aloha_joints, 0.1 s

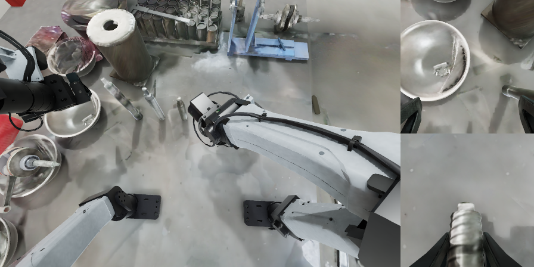R joints 43 96 53 -47 34 88, 260 -111 53, 38 -40 -84, -70 -71 2, 33. L joints 25 68 62 -52 0 0, 271 358 200, 48 23 -85, 42 -91 -1, 97. Camera 77 -5 540, 31 4 -95, 5 -100 -2
[0.437, 1.181, 1.074, -0.899, -0.003, 0.003, 0.99, 0.755, 1.680, 0.934, -0.821, 0.585, 1.528, 0.34]

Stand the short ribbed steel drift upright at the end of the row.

[0.437, 1.181, 1.074, -0.899, -0.003, 0.003, 1.00, 0.789, 1.690, 0.946, -0.823, 0.828, 1.570, 0.00]
